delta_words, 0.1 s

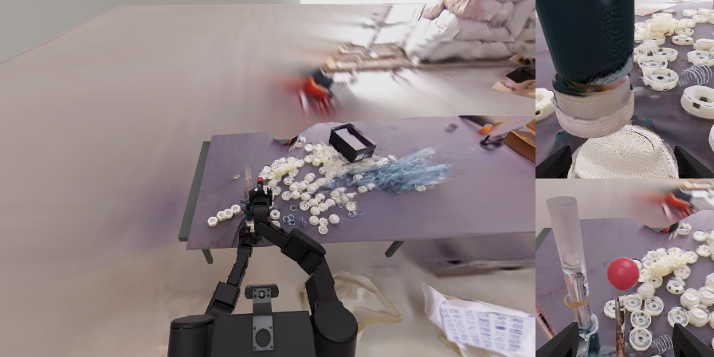R -35 838 733, -2 26 97, 100 0 2, 59. L -97 1153 720, 15 13 98, 99 3 -16, 62. Camera 1235, 0 72 69, 100 0 0

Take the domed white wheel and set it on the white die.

R open 1 L left 5 down 7 away 16 tipnear 1 ccw 1 tipleft 1 close 12
